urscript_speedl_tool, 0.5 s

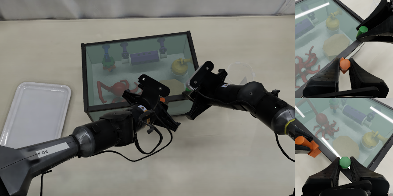R 108 688 322, -53 73 43, 62 -1 78, 18. L 28 681 285, 41 73 55, 81 -1 -59, 17. Camera 852, -1 92 40, 100 1 0

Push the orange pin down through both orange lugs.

speedl(in_tool([0.000, -0.001, 0.000, -0.02, 0.01, 0.00]), a=5) # right
rq_move(128) # right
speedl(in_tool([0.001, 0.000, 0.000, 0.00, 0.00, 0.01]), a=5) # left
rq_move(128) # left
